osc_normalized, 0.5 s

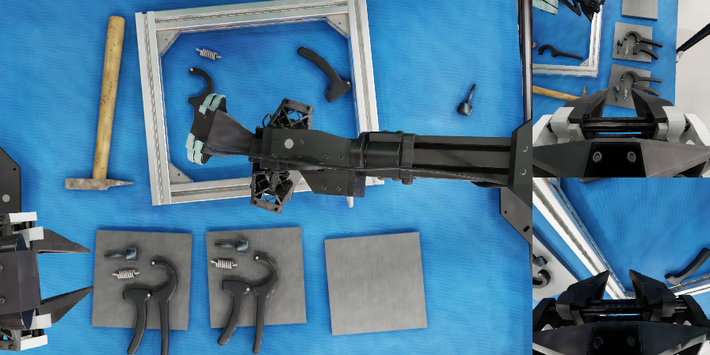R 48 -34 47, 0 -5 -100, 95 -32 2, 38. L -96 228 175, 1 -64 -77, -99 -12 9, 41. Camera 1 -3 836, 2 -1 -100, -2 -100 1

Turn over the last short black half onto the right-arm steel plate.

[0.308, -0.121, -0.006, 0.001, -0.003, -0.131, -0.22, 0.000, 0.000, 0.000, 0.000, 0.000, 0.000, -0.31]
